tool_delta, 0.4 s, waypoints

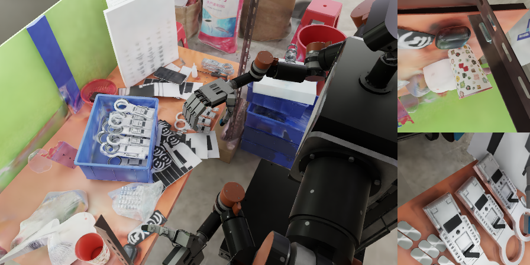R 56 998 792, -3 99 -15, 100 2 -2, 89, tips -100 -50 144, -131 -157 145, -103 -174 142, -74 -188 139. L -167 891 237, -84 33 42, -33 30 -90, 144, tips -105 35 147, -157 204 127, -127 222 126, -95 234 127. Camera 1039, 0 80 59, 100 0 0

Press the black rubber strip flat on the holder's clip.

R490491492500500500502t500499500i500500500m500500500r500500500 Lt500500500i500500500
